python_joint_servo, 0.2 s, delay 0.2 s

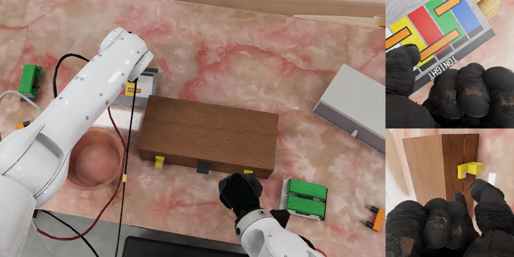R joints -99 -41 41 -127 -121 -7 31, 309 -110 93, 31 -18 -94, -72 -69 -10, 22, tips 13 -130 196, 9 -165 196, 8 -122 129, 21 -120 123, 31 -118 111. L joints 41 -75 -42 -48 74 0 -51, 589 233 55, -28 5 -96, 92 31 -25, 38, tips -12 117 190, -12 171 193, -1 122 126, 9 123 120, 18 125 100. Camera 85 -24 957, 38 6 -93, 15 -99 0
right.servo_j([-1.728, -0.707, 0.716, -2.222, -2.120, -0.115, 0.547])
right.gripper.move(0.022)
right.move_thumb(0.013, -0.130, 0.196)
right.move_index(0.009, -0.165, 0.196)
right.move_middle(0.008, -0.122, 0.129)
right.move_ring(0.021, -0.120, 0.123)
right.move_little(0.031, -0.118, 0.111)
left.servo_j([0.709, -1.310, -0.734, -0.831, 1.299, 0.003, -0.887])
left.gripper.move(0.038)
left.move_thumb(-0.012, 0.117, 0.190)
left.move_index(-0.012, 0.171, 0.193)
left.move_middle(-0.001, 0.122, 0.126)
left.move_ring(0.009, 0.123, 0.120)
left.move_little(0.018, 0.125, 0.100)

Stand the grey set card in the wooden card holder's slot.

right.gripper.move(0.021)
left.servo_j([0.770, -1.183, -0.758, -1.061, 1.232, -0.112, -0.941])
left.gripper.move(0.031)
left.move_thumb(-0.009, 0.120, 0.189)
left.move_index(-0.010, 0.168, 0.192)
